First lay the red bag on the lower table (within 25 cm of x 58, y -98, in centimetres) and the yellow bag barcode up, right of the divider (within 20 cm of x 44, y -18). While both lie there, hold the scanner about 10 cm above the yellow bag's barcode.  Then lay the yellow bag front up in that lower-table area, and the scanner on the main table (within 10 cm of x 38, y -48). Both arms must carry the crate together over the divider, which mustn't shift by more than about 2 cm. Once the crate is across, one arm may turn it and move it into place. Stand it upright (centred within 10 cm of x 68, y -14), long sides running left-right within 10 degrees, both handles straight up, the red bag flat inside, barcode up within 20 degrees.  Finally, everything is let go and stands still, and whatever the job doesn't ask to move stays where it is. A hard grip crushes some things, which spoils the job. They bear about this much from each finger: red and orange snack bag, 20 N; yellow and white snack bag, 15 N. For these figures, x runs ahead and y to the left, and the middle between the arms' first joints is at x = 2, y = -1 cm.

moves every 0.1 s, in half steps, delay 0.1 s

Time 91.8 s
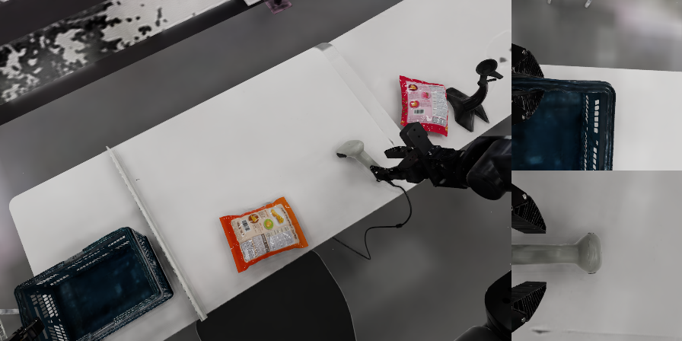C571 R589747340462585538571500571056e640620277 L363732231484592535587496550012e409622154

R497454497500500500491
R497458501500500500493
R495466502
R497472501
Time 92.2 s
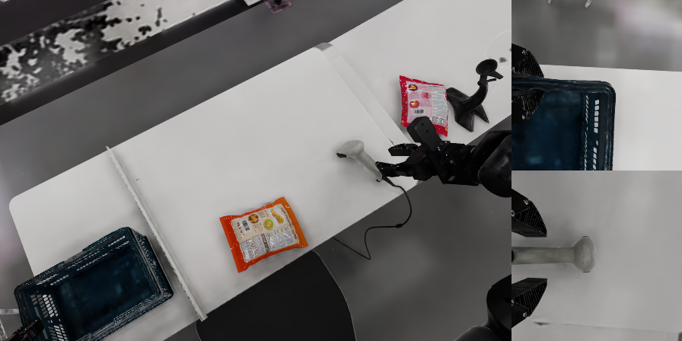C571 R590738339462585538571500571048e643614273 L363732231484592535587496550012e409622154

R497478501e501480498
R497480501e500482500
R499484497
R499484497
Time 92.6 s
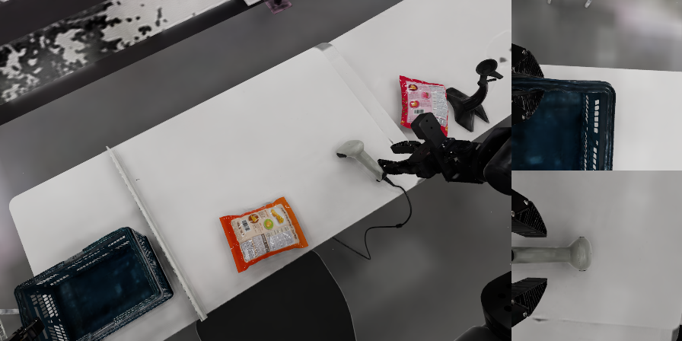C571 R590733339462584538571500571048e644611272 L363732231484592535587496550012e409622154

R498484499
R497488501
R497492503
R497496501
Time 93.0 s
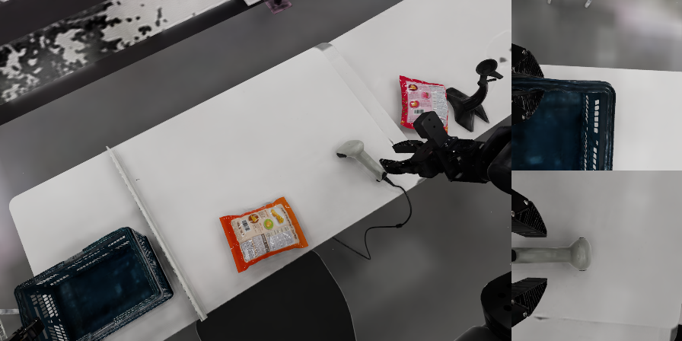C571 R590731339462585538571500571048e644609271 L363732231484592535587496550012e409622154

R497496501
R497496501
R497498503
hold
hold
